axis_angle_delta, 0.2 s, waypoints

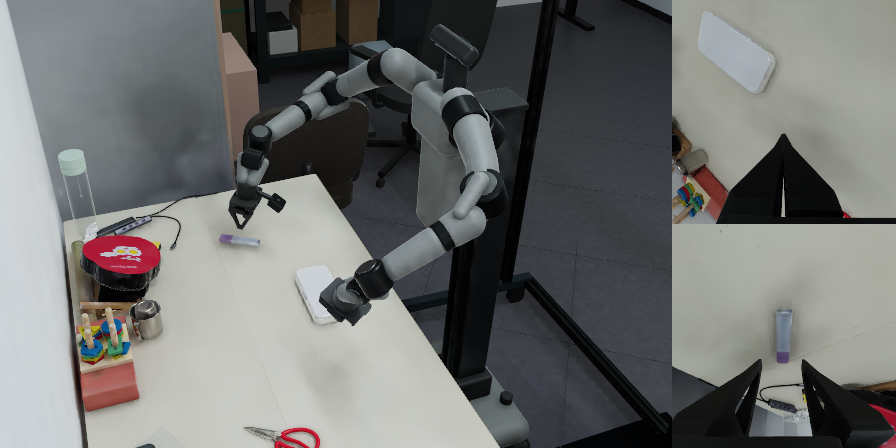R 489 -228 82, 14 -11 -99, 56 83 -1, 49. L 397 287 117, -1 -41 -91, -49 80 -36, 0. Camera 865 1483 1254, -29 -77 -56, -93 36 0

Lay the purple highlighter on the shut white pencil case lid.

right position: 0.2 0.1 0.1; rotation: 0.17 -0.85 0.49 0.4; gripper: 5.0
left rotation: 0.49 0.67 -0.56 0.1
